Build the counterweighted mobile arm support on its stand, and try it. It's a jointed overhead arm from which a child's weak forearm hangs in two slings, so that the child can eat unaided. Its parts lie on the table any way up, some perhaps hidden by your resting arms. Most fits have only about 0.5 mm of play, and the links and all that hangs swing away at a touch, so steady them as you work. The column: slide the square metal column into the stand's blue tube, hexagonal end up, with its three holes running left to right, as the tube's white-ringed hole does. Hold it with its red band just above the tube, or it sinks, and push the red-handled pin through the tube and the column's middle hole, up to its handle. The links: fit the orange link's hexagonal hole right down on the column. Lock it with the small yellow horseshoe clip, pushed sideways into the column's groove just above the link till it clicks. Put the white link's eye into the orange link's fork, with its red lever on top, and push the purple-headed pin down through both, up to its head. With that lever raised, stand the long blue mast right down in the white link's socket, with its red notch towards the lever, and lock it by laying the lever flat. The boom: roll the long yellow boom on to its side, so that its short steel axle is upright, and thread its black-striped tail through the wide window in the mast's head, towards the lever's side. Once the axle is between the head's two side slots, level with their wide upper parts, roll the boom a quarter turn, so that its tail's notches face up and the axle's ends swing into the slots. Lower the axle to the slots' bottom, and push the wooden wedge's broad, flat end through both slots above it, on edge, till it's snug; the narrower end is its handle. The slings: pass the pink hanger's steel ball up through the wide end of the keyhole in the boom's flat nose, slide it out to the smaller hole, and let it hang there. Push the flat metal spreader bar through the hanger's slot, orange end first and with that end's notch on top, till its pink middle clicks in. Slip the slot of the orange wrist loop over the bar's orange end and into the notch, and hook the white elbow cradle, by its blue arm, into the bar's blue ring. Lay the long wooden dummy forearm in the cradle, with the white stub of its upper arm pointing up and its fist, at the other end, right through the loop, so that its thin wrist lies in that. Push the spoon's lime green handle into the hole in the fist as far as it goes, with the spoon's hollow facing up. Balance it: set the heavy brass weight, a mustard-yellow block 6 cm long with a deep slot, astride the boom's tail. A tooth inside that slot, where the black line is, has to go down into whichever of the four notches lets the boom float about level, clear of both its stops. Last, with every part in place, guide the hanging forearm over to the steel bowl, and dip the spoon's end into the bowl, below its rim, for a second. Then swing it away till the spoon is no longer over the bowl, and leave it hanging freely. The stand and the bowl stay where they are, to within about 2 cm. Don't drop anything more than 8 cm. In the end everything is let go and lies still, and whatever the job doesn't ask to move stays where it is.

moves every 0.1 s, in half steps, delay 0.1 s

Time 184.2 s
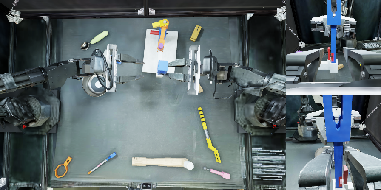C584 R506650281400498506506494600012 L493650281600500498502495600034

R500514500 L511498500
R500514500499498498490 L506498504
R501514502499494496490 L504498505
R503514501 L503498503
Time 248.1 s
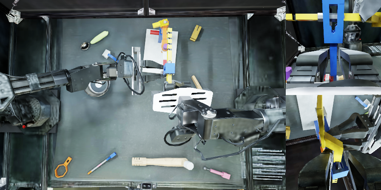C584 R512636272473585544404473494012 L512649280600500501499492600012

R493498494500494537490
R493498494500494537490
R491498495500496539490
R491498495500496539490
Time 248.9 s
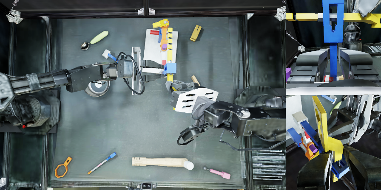C584 R513636273438565543425435490014 L512649280600500501499492600011

R490502496501494536490
R489502494501494536490
R489504494501494536490
R489504494502494533490
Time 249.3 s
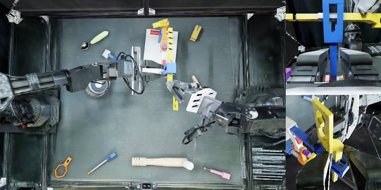C584 R513637273424550542442419490015 L512649280600500501499493600011

R489506494503492529490
R489506494504492526490
R489506494503492523490
R491508493504494520490
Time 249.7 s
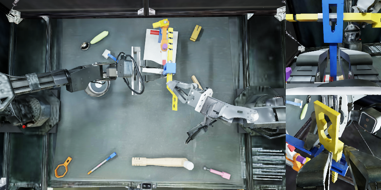C584 R513637273415534541459410489015 L512649280600500501499493600011

R491508493503494518490
R491508495505494517490
R491510495505494517490
R492510497506496519490
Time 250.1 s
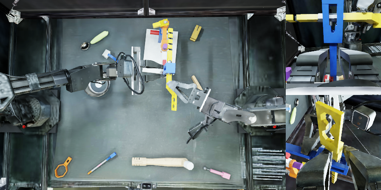C584 R512637273411522539472404489015 L512649280600500501499493600011

R492510497506496519490
R492514497506496521490
R492514497505496524490
R493512498505496524490
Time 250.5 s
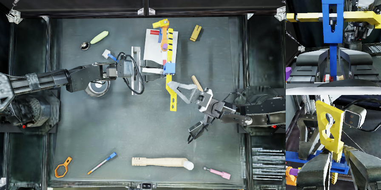C584 R512637272408507537488401489015 L512649280600499501499492600011

R492512497505496524490
R492512497504496516490
R493510494504498509490
R494512496
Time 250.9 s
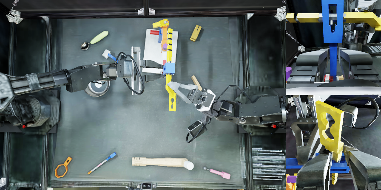C584 R512638272407494536502401487015 L512649280600499501499493600011

R494510496
R494512496
R494512496
R494512496
R494512496
R494514496
R494514496
R494514496
R494512496
R494514496
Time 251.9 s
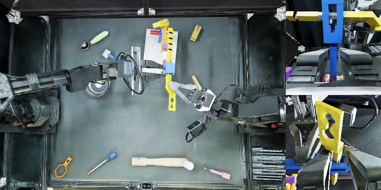C584 R512638272407492536503401486015 L512649280600500501499493600011

R496512495
R496510495
R496512495
R498506494498498501490
R500502496499498503490
R501500497500498511490
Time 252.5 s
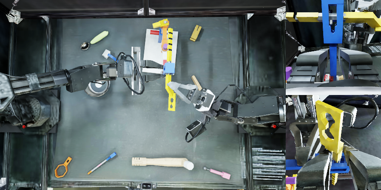C584 R511638272407492536504401486015 L512649280600500501499492600011

R500500500499498520490
R498502501501498525490
R497504499503498529490
R499506503502498532490
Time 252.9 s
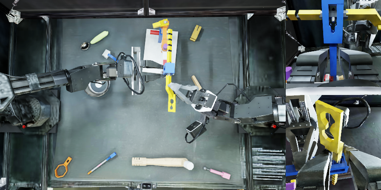C584 R511637271408480534516402487015 L512649280600500501499492600011

R499504503502498532490
R499504503502498532490
R499506503502498532490
R501506502502498532490
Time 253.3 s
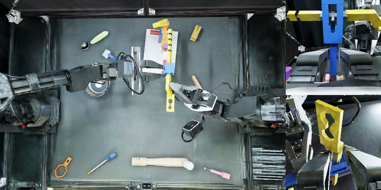C584 R511638271413462533535407487015 L512649280600500501499492600011

R501504502502498533490
R499500503502498533490
R500498504502498533490
R500498504501500525490
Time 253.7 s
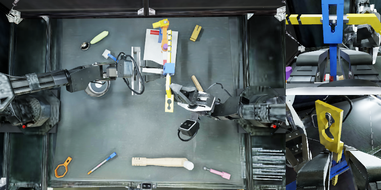C584 R511639271421447531552416487015 L512649280600500501499492600011

R501498504501500519490
R500500504500500511490
R500498504498500507490
R500498504
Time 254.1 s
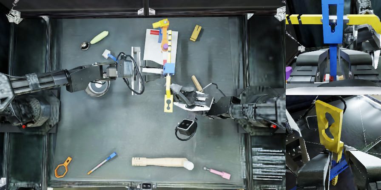C584 R511640271426439530560421487015 L512649280600500501499492600011

R500498506
R500500504
R500500504
R500498504
R500498504
R500498504
R500498504
R500498504
R500500504
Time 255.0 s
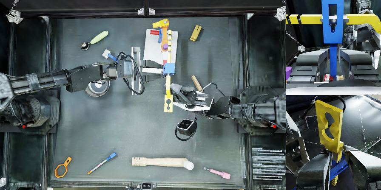C584 R511639271427439530561422488015 L512649280600500501499492600011

hold
hold
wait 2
R500504504
R500506506501500502490
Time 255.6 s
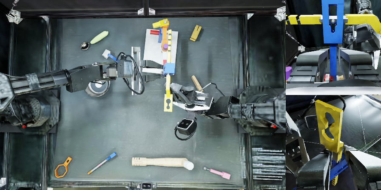C584 R510640272427438530561422488015 L512649280600500501499492600011

R500510506501498504490
R501510504502498506490
R501512502
R499514503500500504490
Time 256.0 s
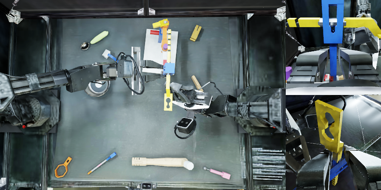C584 R510641272429436529563424488015 L512649280600500501499492600011

R499514503
R499512503
R501508502
R500506500
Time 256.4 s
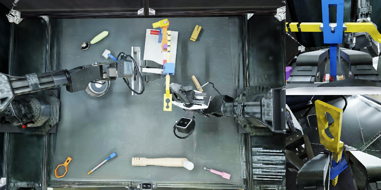C584 R510643272430435528565425488015 L512649280600500501499492600011

hold
hold
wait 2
R500502500500500500526
R500502500500500500526
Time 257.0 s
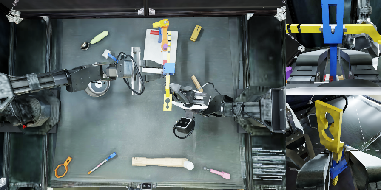C584 R510643272430435529565425488017 L512649280600500501499492600011

R500502500500500500520
hold
hold
hold
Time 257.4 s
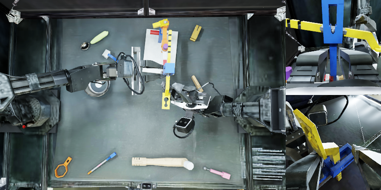C584 R510643272430435529565425488039 L512649280600500501499492600011

hold
R501500497
R504502499
R516516492
R527528487
R538542481496500495500
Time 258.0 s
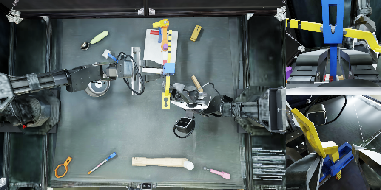C584 R512644272431434529566426487039 L512649280600500501499492600011

R541550477494500490500
R536550483484504482500
R531550492478506477500
R528548500469508476500
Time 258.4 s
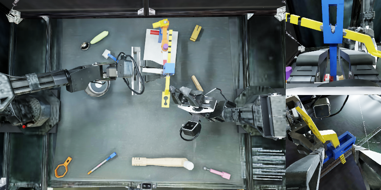C584 R518652270428440535561422491039 L512649280600500501499492600011

R527542504463510476500
R528536506458510482500
R529536508457510485500
R529532508457512489500
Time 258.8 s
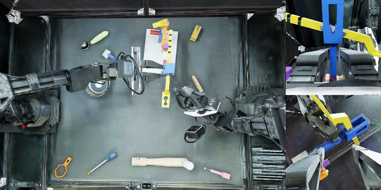C584 R522659270425458551552415506039 L512649280600500501499492600011

R529530508456510492500
R530530505454510497500
R530528505454510499500
R529530502454508499500
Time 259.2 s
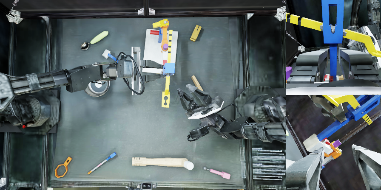C584 R526664271428477565550418526039 L512649280600500501499492600011

R527528502455508501500
R527528502454508503500
R527528502454510503500
R525528499454510503500
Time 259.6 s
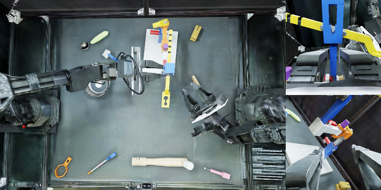C584 R531668271433495574554428544039 L512649280600500501499492600011

R525528497455510505500
R524526495455510507500
R521528494455510507500
R521528494457510506500
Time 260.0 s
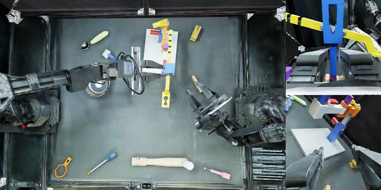C584 R536673272439514578560444557039 L512649280600500501499492600011

R521530494457512506500
R523532493457512506500
R523534493457514506500
R526536494457516506500
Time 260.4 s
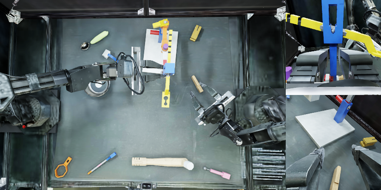C584 R540678270445532577568463564039 L512649280600500501499492600011

R526540496458518504500
R529544497458518504500
R532546498460520501500
R535548497461522500500
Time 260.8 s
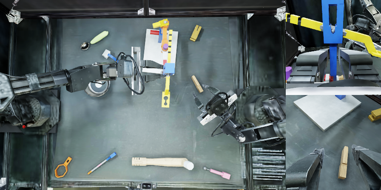C584 R544684269453550572576483562039 L512649280600500501499492600011

R534548499467520498500
R527538498477514496500
R523532499481512497500
R521530498486510497500
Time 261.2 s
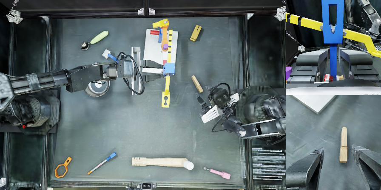C584 R548690268461564567584494555039 L512649280600500501499492600011

R520528501488510496500
R518524502490508496500
R516524502490506496500
R513518501494504496500
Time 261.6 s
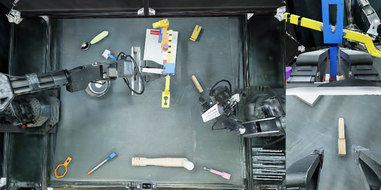C584 R550693267465569563587499549039 L512649280600500501499492600011

R513518501496504495500
R513518501494504496500
R513520501494504496500
R512516502
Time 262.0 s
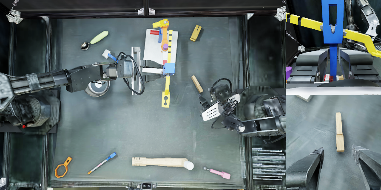C584 R551694267468572561589501545039 L512649280600500501499492600011

R509512501
R507510502
R507508502502496495500
R507508502502496495500
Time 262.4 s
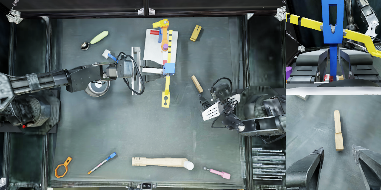C584 R552695267469573561590502544039 L512649280600500501499492600011

R507508502502496495500
R507508502502496495500
R507508502502496495500
R508508503
R508508503
R505508502
R505508502
R505508502
R505508502502496495500
R505508502502496495500
R505506502
R505504502
R503504503
R503504503
R503504503
R503504501
R503504503
R505504502
R503504501
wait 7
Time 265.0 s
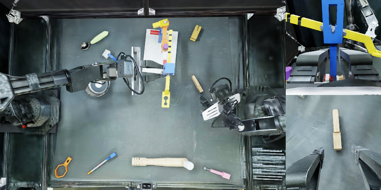C584 R553696267469573561589500545039 L512649280600500501499492600011

hold
R495516509
R491530516
R491532516
R493528516
R494526511
